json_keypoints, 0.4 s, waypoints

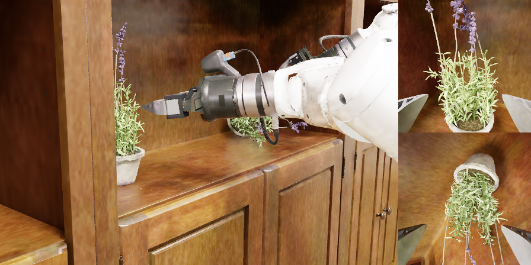R 545 -276 140, 77 34 -54, -38 -44 -81, 87. L 532 225 157, 94 33 -12, 33 -94 1, 85. Camera -91 884 284, 61 -76 -19, -78 -63 0
{"right": {"points": [452.2, -316.7, 205.1, 564.8, -252.9, 183.1, 524.2, -300.0, 96.6]}, "left": {"points": [419.1, 185.6, 172.0, 549.0, 175.1, 158.0, 514.1, 274.6, 156.8]}}

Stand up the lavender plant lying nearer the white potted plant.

{"right": {"points": [501.4, -331.2, 180.8, 619.0, -279.7, 153.4, 562.7, -307.1, 67.2]}, "left": {"points": [419.0, 185.7, 171.9, 549.1, 174.7, 158.1, 513.8, 275.2, 156.8]}}
